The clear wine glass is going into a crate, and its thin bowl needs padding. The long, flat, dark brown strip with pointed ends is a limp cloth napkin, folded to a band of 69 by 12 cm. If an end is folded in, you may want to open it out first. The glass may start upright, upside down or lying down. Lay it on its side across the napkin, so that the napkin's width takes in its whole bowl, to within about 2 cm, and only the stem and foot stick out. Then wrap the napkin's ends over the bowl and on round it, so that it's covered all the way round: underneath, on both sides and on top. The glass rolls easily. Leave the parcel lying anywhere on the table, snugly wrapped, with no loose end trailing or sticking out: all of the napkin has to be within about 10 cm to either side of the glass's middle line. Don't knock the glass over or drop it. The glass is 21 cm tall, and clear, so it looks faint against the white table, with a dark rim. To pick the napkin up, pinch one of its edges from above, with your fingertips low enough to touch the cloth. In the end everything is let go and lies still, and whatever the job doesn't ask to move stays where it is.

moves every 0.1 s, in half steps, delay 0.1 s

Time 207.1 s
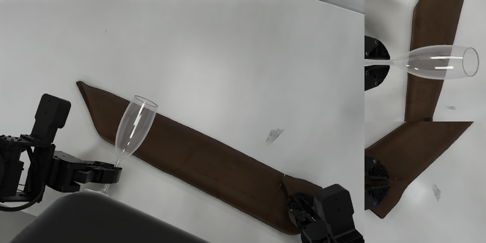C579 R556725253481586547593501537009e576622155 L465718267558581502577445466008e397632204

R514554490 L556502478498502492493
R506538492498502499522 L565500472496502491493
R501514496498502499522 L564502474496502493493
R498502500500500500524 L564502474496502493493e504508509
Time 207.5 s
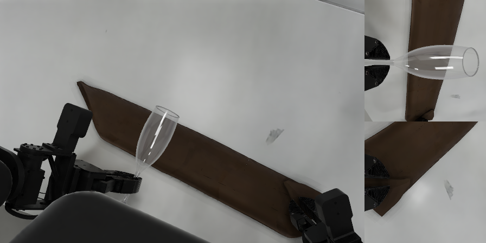C579 R558733252482587546593500536017e576624156 L476718261562578499573441466008e399634204

R498500500502500500513 L566502474496502493493e501506512
R500472500502496501506 L553504474497502495493
R502444500500494502500 L548502478497500495493
R505432505502494501500 L541502482497500495493
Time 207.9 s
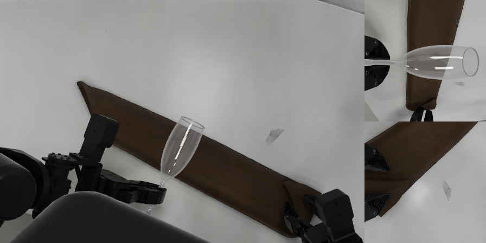C579 R558728252480587546592501538035e577622155 L489719256566575496569437466008e401636206

R501460504 L522500490e489502513
R503484503505484505500 L506500499e479498515
R506492507508472508500 L496502501
R519498512510468508500
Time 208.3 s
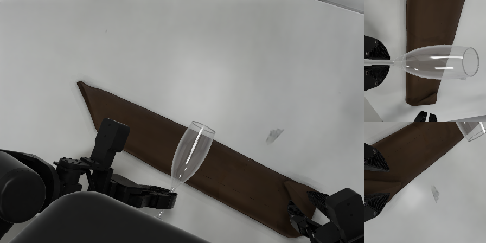C579 R558722253473584547589503546035e581618155 L492719254567574495568435466008e402636206

R520500514512466507500
R517504512512466507500 L497500503
R500500500500500500500 L500500500
R500500500500500500500 L500500500
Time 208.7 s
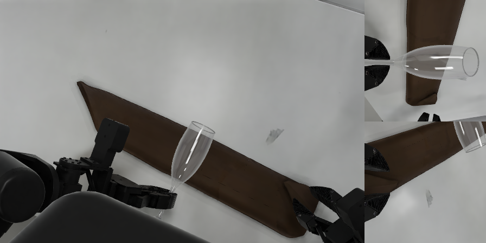C579 R558721255462580547581504558035e586616158 L492719254567574495569436466008e401636207

R505506497
R496500499
hold
hold
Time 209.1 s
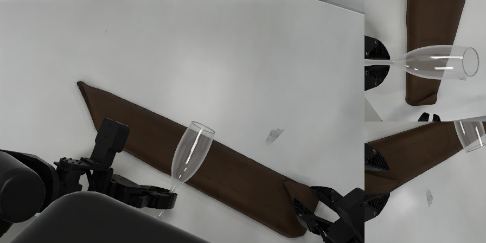C579 R559721255464581547582504557035e585616158 L492719254567574495568435466008e401636207

hold
Re474514488
Re450526479
Re439532478
Re434534481
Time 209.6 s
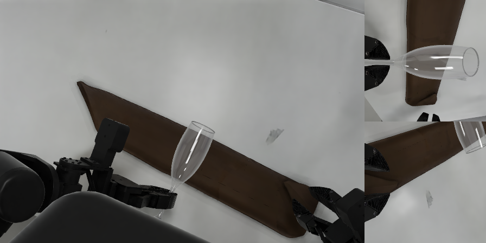C579 R559721255464581547582504557035e579620155 L492719254567574495569435466008e401636207

Re424536484
Re416538486
R503502497e411538491
R503502495e408538496
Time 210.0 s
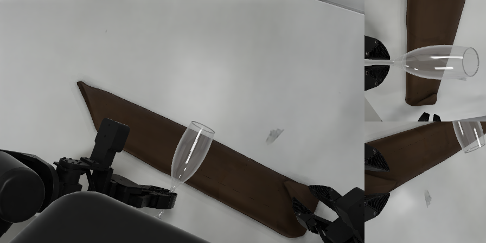C579 R559721256464580547582503557035e569625153 L492719254567574495569435466008e401636207

R505502495e405538501
R502504493e411534506
R502504493
R500504492
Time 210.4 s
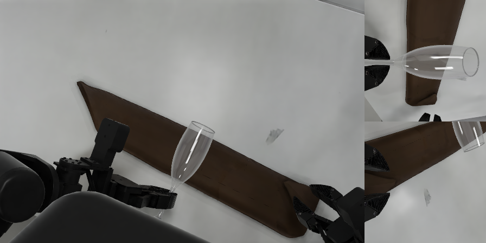C579 R559721256464580548582503556035e557630153 L492719254567574495569435466008e401636207

R500504492
R497502495
hold
hold
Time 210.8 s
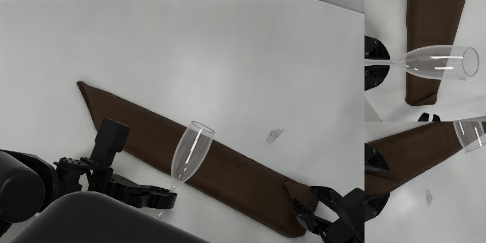C579 R559721255464581547582504557035e555631154 L492719254567574495569435466008e401636207

R505502505499484496500
R513502511499468494500
R518502516498462492500
R518504514496462491500
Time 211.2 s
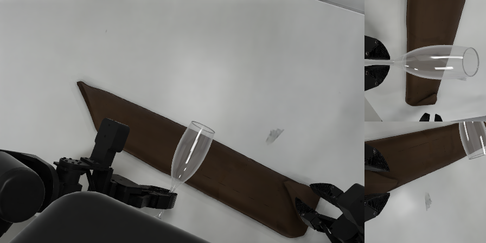C579 R560721256460582541573502568035e561632157 L492719254567574495569435466008e401636207

R514506513496464493500
R512504514499470494500
R511504510499474494500
R508504506497476495500
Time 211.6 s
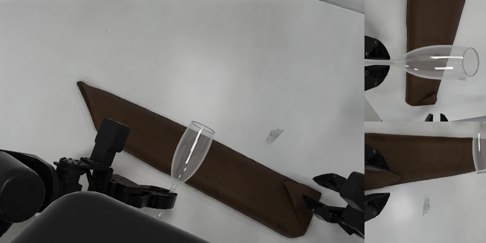C579 R563722259455585528554500584035e573632165 L492719254567574495569435466008e401636207

R510504508497476495500
R508502508499476494500
R508502506499484496500
R502502501500492498500
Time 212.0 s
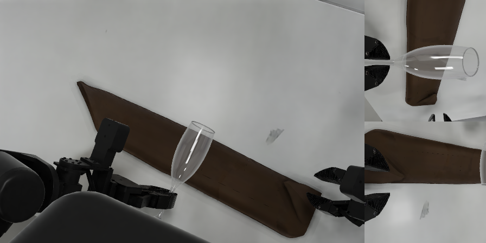C579 R565722261455587521542500591035e578632169 L492719254567574495569435466008e401636207

hold
R497502497
R497502497
hold
hold
